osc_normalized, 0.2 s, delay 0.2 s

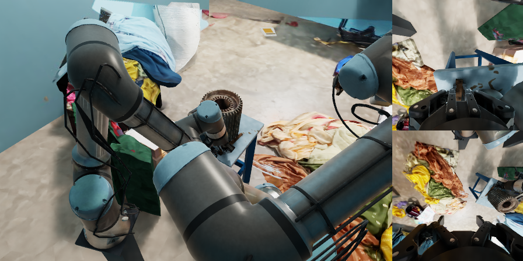R 369 -371 417, 47 -2 -88, 3 100 0, 88. L 419 -16 14, 30 -16 -94, 48 88 0, 20. Camera -310 -88 901, 66 17 -73, 25 -97 0

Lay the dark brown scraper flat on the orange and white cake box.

[0.000, 0.000, 0.000, 0.000, 0.000, 0.000, -1.00, -0.015, -0.032, 0.101, -0.001, 0.000, -0.053, 1.00]
